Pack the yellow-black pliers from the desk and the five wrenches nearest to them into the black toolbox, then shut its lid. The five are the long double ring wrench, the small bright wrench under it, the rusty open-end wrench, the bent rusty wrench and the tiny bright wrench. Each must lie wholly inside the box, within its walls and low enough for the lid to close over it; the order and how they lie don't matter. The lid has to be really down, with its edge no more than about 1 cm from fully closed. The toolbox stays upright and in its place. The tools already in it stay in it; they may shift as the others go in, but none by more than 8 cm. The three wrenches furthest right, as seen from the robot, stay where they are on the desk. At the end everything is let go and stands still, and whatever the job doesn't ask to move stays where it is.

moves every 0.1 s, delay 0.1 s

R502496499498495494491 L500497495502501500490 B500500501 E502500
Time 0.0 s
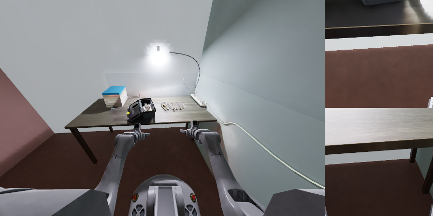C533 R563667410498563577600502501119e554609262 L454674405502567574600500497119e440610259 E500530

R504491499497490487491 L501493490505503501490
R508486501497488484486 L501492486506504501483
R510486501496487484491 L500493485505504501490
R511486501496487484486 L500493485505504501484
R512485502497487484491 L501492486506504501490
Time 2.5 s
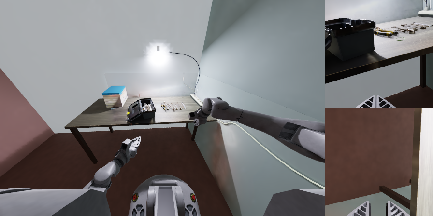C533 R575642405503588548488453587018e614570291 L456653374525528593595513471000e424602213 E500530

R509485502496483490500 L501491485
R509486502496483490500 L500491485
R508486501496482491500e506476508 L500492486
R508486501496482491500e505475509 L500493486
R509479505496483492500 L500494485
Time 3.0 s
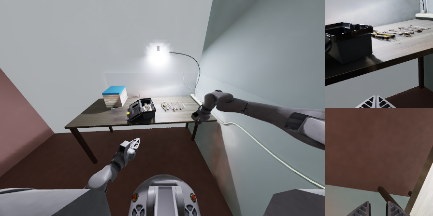C533 R578638404504591541454465582018e616562294 L457648367525528593595514470000e424599206 E500530

R508482503496483492500 L499493485
R506486501495482492500 L499493486
R506487500495481492500 L499493486
R506486501495481492500e496478512 L499493486
R507486500495481492500e495476513 L499493486
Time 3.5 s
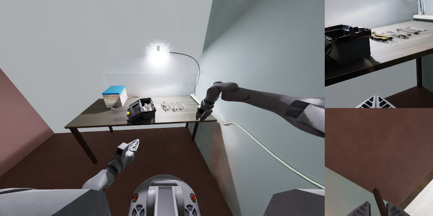C533 R581632404505594534427480565018e615554299 L457644361525528593594514470000e423595200 E500530

R505479505497482494500 L500493486
R504481503496481495500 L499493485
R505486500495481494500 L499493485
R505486501495481494500 L499492486
R505487501495481494500e484478517 L500491487
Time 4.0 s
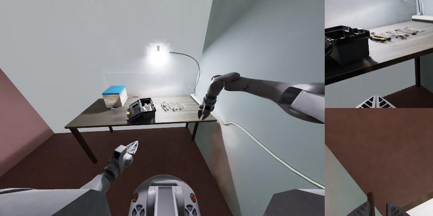C533 R585626403505596527408493539018e610546305 L458641354525528593594514470000e424591194 E500530

R505486501496481495500e482477517 L500490487
R503484505499488497500 L499493491
R500492502500496499500 L499497496
L499498500
L499498501
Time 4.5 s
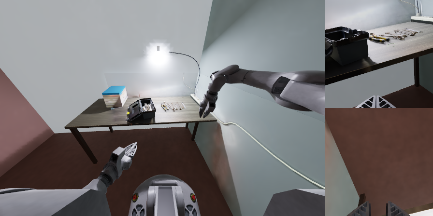C533 R586622403504597524402500520018e605540311 L458639350525529593594514470000e424587190 E500530

L499498501
L499498500
L499498500
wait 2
B505499503
B510498505
B515497507
B519496508
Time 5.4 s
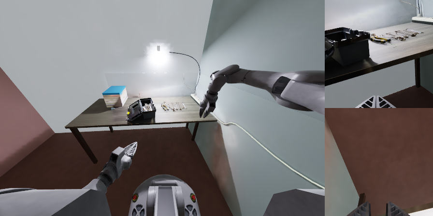C533 R586622404505597524402500520018e605540311 L457638350525528593595514471000e424587190 E500530

B521495509
B521495509
B522494509
B521494509
B522494509
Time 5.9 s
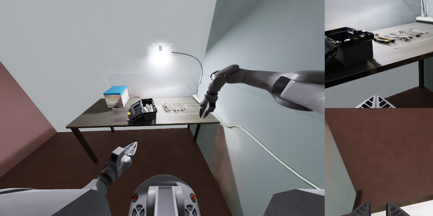C531 R586617407505597524402500519018e606535314 L458634352524528593595514471000e426583191 E500530

B522494509
B522494509
B522495509
B522495509
B522495509
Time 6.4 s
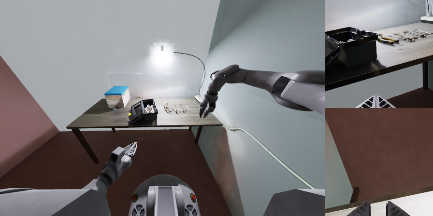C531 R586617406505597524402500519018e605535314 L458633352524528593595514471000e425582191 E500530

B522494509
B522494509
B521494509
B521494509
B521494509
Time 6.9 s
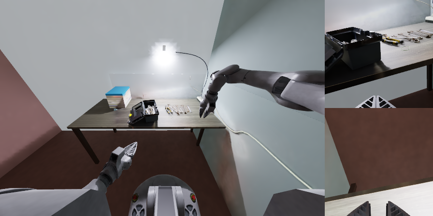C531 R586613407505597524402500519018e606531315 L458630353524528593595514471000e426579192 E500530

B521494509
B522494509
B522494509
B522494509
B522494510
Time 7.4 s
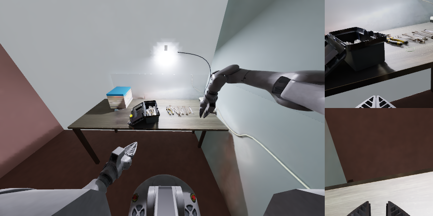C530 R586611406505597524402500521018e604529313 L457628354526528592594514469000e421577194 E500530

B522494509
B522494509
B522494509
B522495509
B522495509
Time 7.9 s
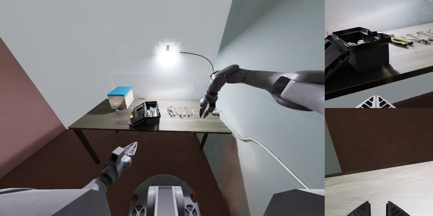C530 R584615408504597524402500518018e604533316 L456631353524528593595514472000e425580192 E500530

B521495509
B521494509
B521494509
B521494509
B522494509
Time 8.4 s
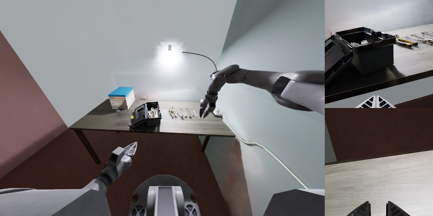C530 R588616406505597524402500521018e606534313 L459632353526528592594514470000e424581193 E500530

B522494509
B522494509
B522494509
B522494509
B522494509
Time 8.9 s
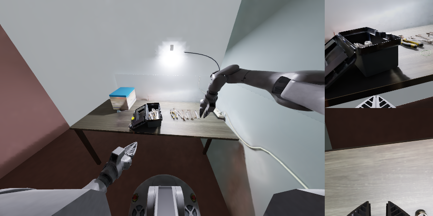C531 R586612408505597524402500519018e606530315 L458629354524528593595514471000e426578193 E500530

B522494509
B521494509
B521494510
B521494510
B521494509
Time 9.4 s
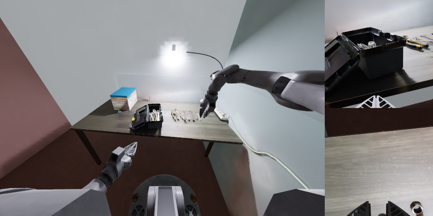C531 R585615406505597524402500519018e604533314 L457631352524528593595514471000e424580192 E500530

B522494509
B522494509
B522494509
B522494509
B522494509
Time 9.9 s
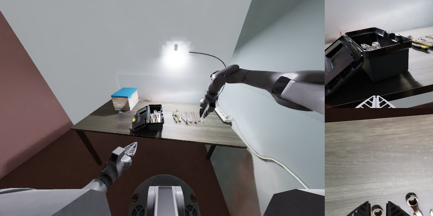C531 R585615407505597524402500520018e604533314 L456631355526528593594514470000e421580195 E500530

B521494509
B521494509
B521494509
B521494509
B522494509
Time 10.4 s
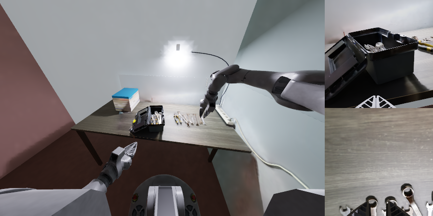C531 R585616406505597524402500520018e603534313 L456632353525528593594514470000e421581193 E500530

B522494509
B522494509
B522494509
B521494509
B521494509
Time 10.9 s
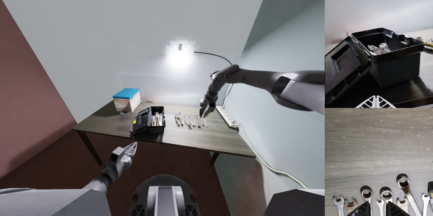C530 R586610406505597524402500519018e606528314 L458626351524528593595514472000e426575191 E500530

B521494509
B521494509
B522495509
B522495509
B522495509
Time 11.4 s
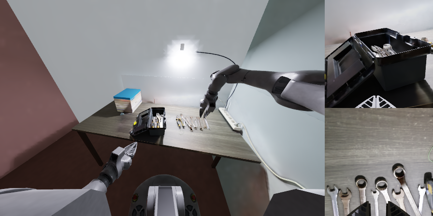C531 R586614409505597524402500520018e605532316 L458630355525528593595514471000e424579195 E500530

B522495510
B522495510
B522496509
B522496509
B522496509
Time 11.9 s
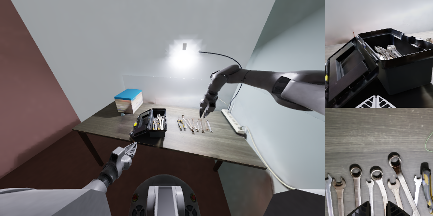C530 R585615406505597524402500520018e604533314 L456632353525528593595514470000e422581193 E500530

B522496509
B522496509
B522496509
B522496509
B522496509
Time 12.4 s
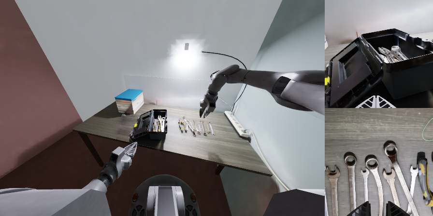C530 R586610405505597524402500521018e604528312 L457627353526528592594514470000e422576193 E500530

B522496509
B522496509
B522496509
B522496509
B522496509
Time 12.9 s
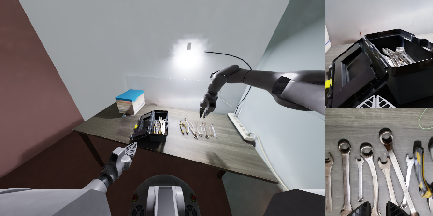C531 R585618406505597524402500520018e604536313 L456635353525528593594514470000e422584193 E500530

B522496509
B522496509
B522496509
B522496509
B522496509
